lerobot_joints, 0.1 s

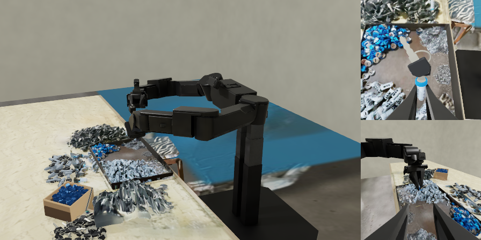R joints -65 62 63 -102 -85 33 8, 548 -147 193, 33 95 1, 95 -33 -1, 35. L joints 97 -32 -99 77 96 -43 -46, 609 46 114, 2 -66 -75, -100 -5 2, 12. Torso joints 200. Base. Camera 1013 1680 802, -33 -88 -34, -94 35 0
{"right_j1.pos": -65.5, "right_j2.pos": 61.5, "right_j3.pos": 63.1, "right_j4.pos": -102.2, "right_j5.pos": -85.0, "right_j6.pos": 33.4, "right_j7.pos": 8.5, "right_grip.pos": 35, "left_j1.pos": 97.2, "left_j2.pos": -32.4, "left_j3.pos": -98.7, "left_j4.pos": 76.9, "left_j5.pos": 95.7, "left_j6.pos": -43.3, "left_j7.pos": -45.6, "left_grip.pos": 12, "t1.pos": 200.0, "forward.pos": 0.0, "left.pos": 0.0, "turn_left.pos": 0.0}

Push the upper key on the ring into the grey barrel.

{"right_j1.pos": -65.5, "right_j2.pos": 61.4, "right_j3.pos": 62.8, "right_j4.pos": -102.4, "right_j5.pos": -85.2, "right_j6.pos": 33.4, "right_j7.pos": 8.5, "right_grip.pos": 36, "left_j1.pos": 98.8, "left_j2.pos": -29.1, "left_j3.pos": -100.6, "left_j4.pos": 74.9, "left_j5.pos": 96.9, "left_j6.pos": -42.2, "left_j7.pos": -52.5, "left_grip.pos": 0, "t1.pos": 200.0, "forward.pos": 0.0, "left.pos": 0.0, "turn_left.pos": 0.0}
